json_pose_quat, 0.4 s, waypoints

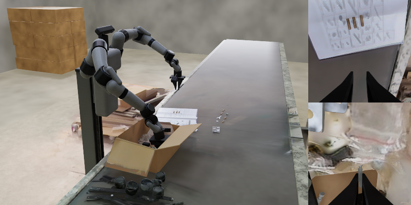R 456 -264 18, 19 6 -98, 98 -10 18, 5. L 350 392 176, 0 0 -100, -100 -2 0, 18. Camera 903 -1660 839, -32 89 -34, 94 34 0
{"right": {"position": [0.456, -0.264, 0.018], "rotation": [0.042, 0.736, 0.670, 0.088], "gripper": 0.005}, "left": {"position": [0.350, 0.392, 0.176], "rotation": [0.001, 0.713, -0.701, -0.001], "gripper": 0.018}}

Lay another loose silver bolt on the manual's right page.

{"right": {"position": [0.452, -0.262, 0.030], "rotation": [0.037, 0.737, 0.669, 0.085], "gripper": 0.000}, "left": {"rotation": [0.000, 0.714, -0.700, -0.001], "gripper": 0.019}}
